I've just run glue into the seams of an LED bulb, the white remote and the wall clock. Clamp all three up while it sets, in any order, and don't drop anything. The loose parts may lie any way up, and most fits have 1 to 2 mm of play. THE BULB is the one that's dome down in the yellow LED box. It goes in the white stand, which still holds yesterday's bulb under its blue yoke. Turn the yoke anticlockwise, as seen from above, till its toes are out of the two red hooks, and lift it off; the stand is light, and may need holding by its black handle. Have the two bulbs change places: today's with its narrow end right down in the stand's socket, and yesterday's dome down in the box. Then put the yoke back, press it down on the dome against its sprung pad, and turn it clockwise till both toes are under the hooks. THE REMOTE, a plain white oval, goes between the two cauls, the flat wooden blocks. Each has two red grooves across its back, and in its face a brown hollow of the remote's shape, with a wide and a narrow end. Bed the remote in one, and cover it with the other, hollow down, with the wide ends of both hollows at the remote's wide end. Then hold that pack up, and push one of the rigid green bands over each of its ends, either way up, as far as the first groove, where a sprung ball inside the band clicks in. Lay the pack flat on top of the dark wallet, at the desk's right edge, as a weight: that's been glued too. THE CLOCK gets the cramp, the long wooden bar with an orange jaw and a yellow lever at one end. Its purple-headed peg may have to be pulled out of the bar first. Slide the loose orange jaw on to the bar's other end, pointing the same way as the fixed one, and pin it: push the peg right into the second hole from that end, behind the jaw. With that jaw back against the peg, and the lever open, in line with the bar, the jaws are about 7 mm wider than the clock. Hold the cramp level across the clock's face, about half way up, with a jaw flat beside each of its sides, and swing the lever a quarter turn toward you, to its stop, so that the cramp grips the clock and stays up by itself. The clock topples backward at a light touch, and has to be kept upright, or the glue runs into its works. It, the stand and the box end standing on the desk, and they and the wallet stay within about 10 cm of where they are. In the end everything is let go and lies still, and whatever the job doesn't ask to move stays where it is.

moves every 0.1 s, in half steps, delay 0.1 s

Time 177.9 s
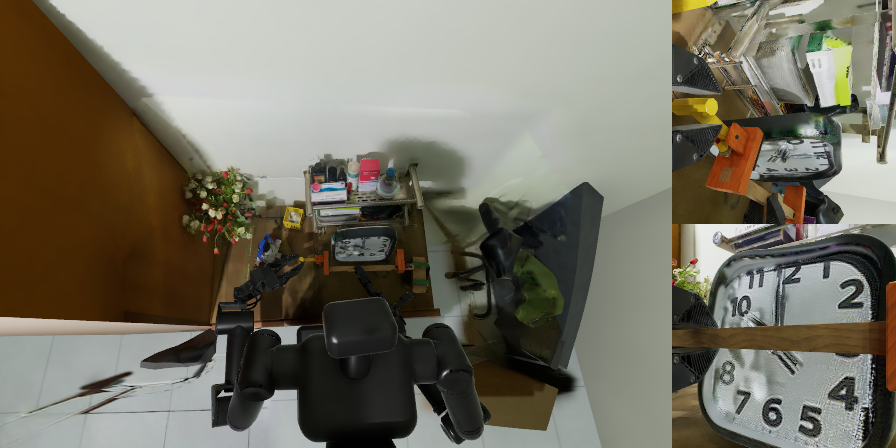C571 R517805308450501586501600499016e589763187 L465801316577528557559500419028e425770194

L503500508
hold
Le492496501
Le492496501
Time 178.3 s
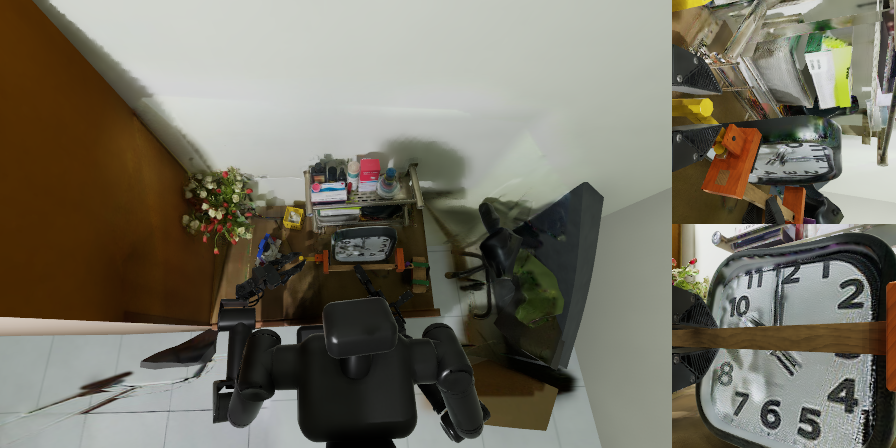C571 R517805309450501586501600499016e589764188 L465801317577527557559500419028e424771195

hold
hold
hold
R501500512 L503500512
R504500524 L504500524
